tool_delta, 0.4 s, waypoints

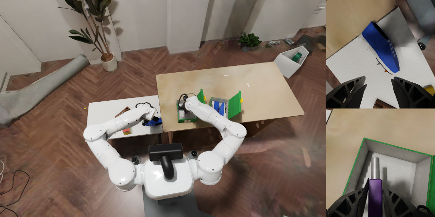R 142 1228 677, -13 91 40, 95 0 32, 20. L -137 1179 566, -5 95 30, -43 25 -87, 39. Camera 1316, -2 88 48, 100 2 0

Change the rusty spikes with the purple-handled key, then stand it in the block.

R506499487500500502480 L500501500500500500501
